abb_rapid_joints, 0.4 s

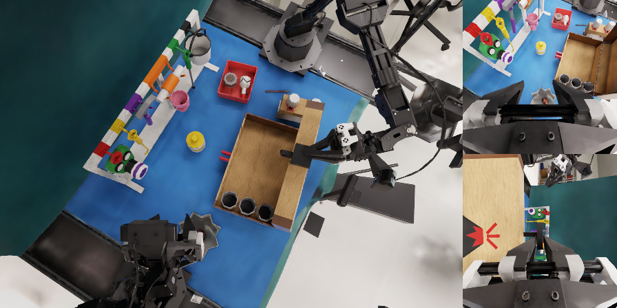R joints 49 24 -12 -75 94 19, -195 -25 296, 74 64 -21, 23 5 97, 11. L joints -43 -48 41 41 79 -72, -1 254 282, 35 -61 -71, -86 -51 1, 59. Camera -118 201 891, 12 -22 -97, -87 -49 0
T_ROB_R: MoveAbsJ [48.6,23.7,-11.7,-75.3,94.3,19.1], vmax, fine, tool0;
T_ROB_R: g_MoveTo 11.0;
T_ROB_L: MoveAbsJ [-43.0,-48.4,41.4,40.7,79.2,-72.1], vmax, fine, tool0;
T_ROB_L: g_MoveTo 58.9;

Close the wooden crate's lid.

T_ROB_R: MoveAbsJ [40.1,14.9,-3.9,-65.3,82.9,21.9], vmax, fine, tool0;
T_ROB_R: g_MoveTo 0.0;
T_ROB_L: g_MoveTo 59.9;
